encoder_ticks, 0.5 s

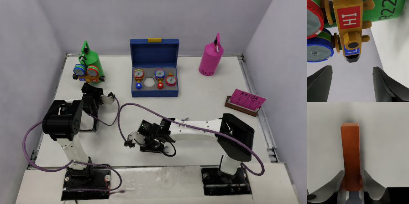R joints 67 99 63 -37 -5 -20, 119 4 36, 1 30 -95, 100 -2 1, 16. L joints -3 107 27 69 -7 91, 436 349 93, 98 9 -18, -18 2 -98, 45. Camera -173 20 939, 52 -1 -85, -2 -100 0
2815,3178,2767,1632,1991,1820,16,2009,3268,2354,2835,1965,3084,45

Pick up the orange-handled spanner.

2826,3192,2745,1685,1983,1806,0,2009,3268,2354,2835,1965,3084,44
